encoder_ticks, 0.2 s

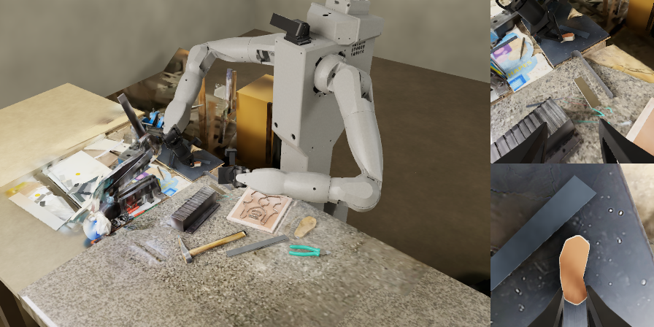R joints -67 -62 103 92 15 54 68, 416 -354 28, -44 5 -90, 10 99 0, 18. L joints 29 46 -51 -108 19 8 59, 442 0 190, -16 -85 -50, -95 27 -17, 44. Camera 1234 1320 1295, -46 -68 -56, -83 56 0
1289,1339,3223,3091,2216,2665,2826,18,2384,2572,1464,823,2266,2145,2714,44

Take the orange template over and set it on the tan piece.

1272,1330,3228,3119,2154,2618,2855,0,2384,2572,1464,823,2266,2145,2714,45
